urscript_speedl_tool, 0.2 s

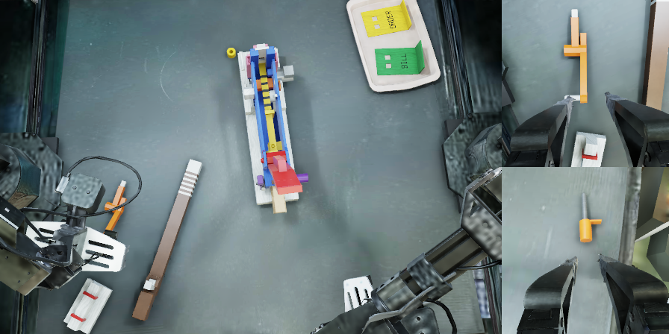R 234 823 -53, 64 75 15, 20 2 -98, 19. L -264 792 76, 6 94 32, 97 2 -24, 31. Camera 874, -1 97 24, 100 1 0

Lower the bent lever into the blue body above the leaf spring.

speedl(in_tool([0.001, -0.002, -0.001, 0.00, 0.00, 0.00]), a=5) # right
rq_move(177) # right
speedl(in_tool([0.000, 0.000, 0.000, 0.00, 0.00, 0.00]), a=5) # left
rq_move(126) # left
